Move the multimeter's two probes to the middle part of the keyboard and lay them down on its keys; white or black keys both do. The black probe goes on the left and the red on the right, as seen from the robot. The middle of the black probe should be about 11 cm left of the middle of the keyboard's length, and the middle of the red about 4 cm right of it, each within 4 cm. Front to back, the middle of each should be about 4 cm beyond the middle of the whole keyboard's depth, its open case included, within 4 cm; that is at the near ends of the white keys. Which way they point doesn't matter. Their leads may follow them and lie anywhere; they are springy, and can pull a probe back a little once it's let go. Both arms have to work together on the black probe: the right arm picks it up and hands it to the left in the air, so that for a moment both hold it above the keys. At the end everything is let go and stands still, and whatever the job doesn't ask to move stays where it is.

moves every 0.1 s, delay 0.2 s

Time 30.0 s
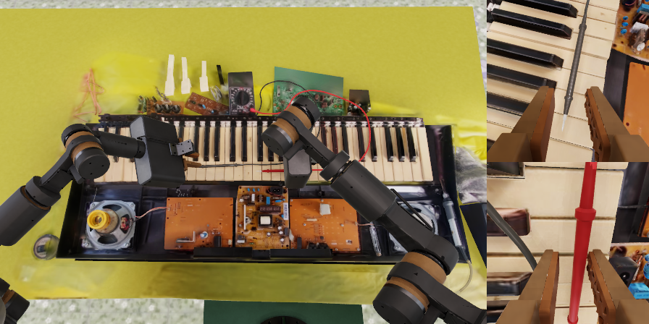C569 R524720331501600500503500400015e569657269 L471710333563576515524500403017e380673262

R500493500
R500487500
R499486500
R499487500
R499487501
R500486501
R500486500
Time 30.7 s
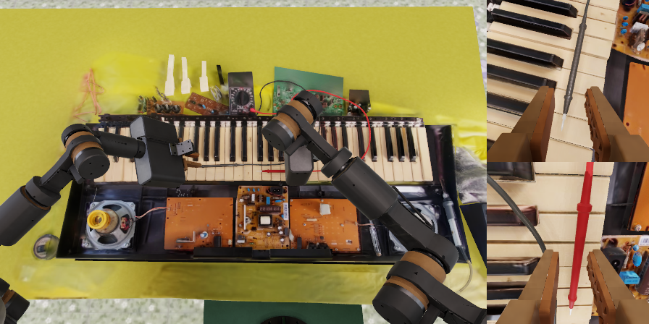C569 R524714332501600500503500400015e568656269 L471710333563576515524500403017e380673262

R499488500
R499493500e504499505
Re504500504
R502500502
hold
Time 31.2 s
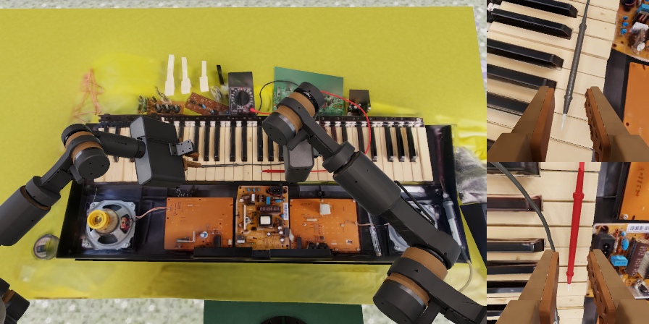C569 R523708331500600500504500400015e568655271 L471710333563576515524500403017e380673262

hold
hold
hold
hold
hold
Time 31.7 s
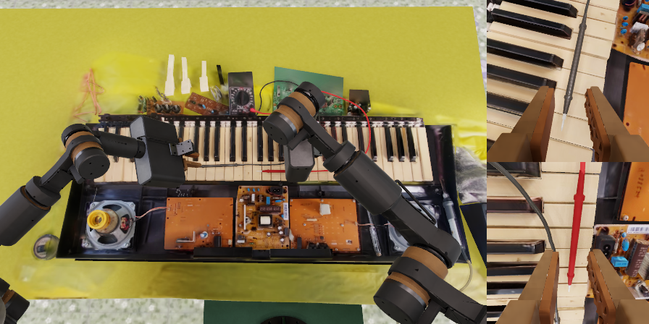C569 R524708331500600500503500400015e569655271 L471710333563576515524500403017e380673262

hold
hold
hold
hold
hold
